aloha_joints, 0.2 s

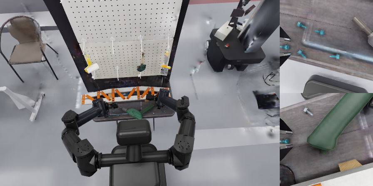R joints -66 -23 105 -53 -30 37 42, 511 -222 35, 1 4 -100, 97 -25 0, 19. L joints -57 37 -90 -78 15 50 -44, 454 249 37, 1 -3 -100, -97 -24 0, 20. Camera -129 -26 1452, 49 -2 -87, -5 -100 -1
[-0.991, 0.652, -1.578, -1.368, 0.261, 0.876, -0.775, 0.18, -1.153, -0.405, 1.826, -0.933, -0.524, 0.646, 0.733, 0.18]

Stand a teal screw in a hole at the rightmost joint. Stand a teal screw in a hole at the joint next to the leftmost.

[-0.973, 0.629, -1.588, -1.320, 0.245, 0.829, -0.762, 0.19, -1.148, -0.376, 1.837, -0.879, -0.509, 0.617, 0.760, 0.19]
